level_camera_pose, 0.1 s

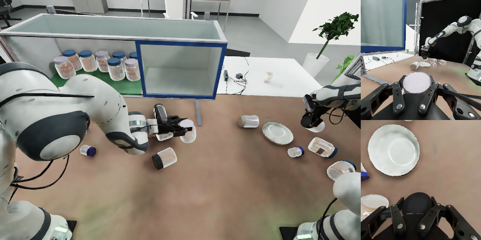R 822 751 757, -5 99 9, 19 -7 98, 81. L 64 642 614, 95 12 27, 28 -12 -95, 72. Camera 822, 2 71 71, 100 -3 0
R706688439495599509519493598081 L516660404595512527528488405072

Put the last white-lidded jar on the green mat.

R705682442479597514521490597062 L508651405596504528529481406062
